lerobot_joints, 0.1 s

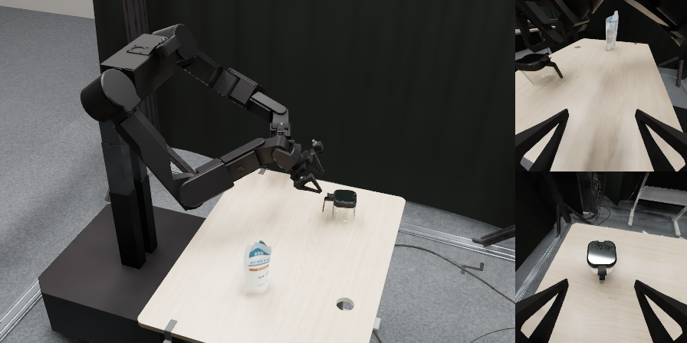R joints -38 -2 45 -77 -16 -34 58, 580 30 139, 75 15 -64, 19 -98 -1, 99. L joints 23 -42 -37 82 36 -50 -6, 412 147 84, 29 -89 -35, -95 -31 0, 98. Camera 910 -1466 1214, -28 78 -56, 94 34 0
{"right_j1.pos": -38.1, "right_j2.pos": -2.0, "right_j3.pos": 45.1, "right_j4.pos": -76.7, "right_j5.pos": -15.6, "right_j6.pos": -33.9, "right_j7.pos": 57.9, "right_grip.pos": 99, "left_j1.pos": 23.1, "left_j2.pos": -42.2, "left_j3.pos": -37.5, "left_j4.pos": 82.0, "left_j5.pos": 36.4, "left_j6.pos": -50.1, "left_j7.pos": -5.8, "left_grip.pos": 98}

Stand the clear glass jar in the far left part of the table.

{"right_j1.pos": -37.5, "right_j2.pos": -1.8, "right_j3.pos": 45.5, "right_j4.pos": -76.7, "right_j5.pos": -15.3, "right_j6.pos": -33.9, "right_j7.pos": 57.9, "right_grip.pos": 100, "left_j1.pos": 23.1, "left_j2.pos": -42.2, "left_j3.pos": -37.5, "left_j4.pos": 82.0, "left_j5.pos": 36.4, "left_j6.pos": -50.1, "left_j7.pos": -5.8, "left_grip.pos": 100}
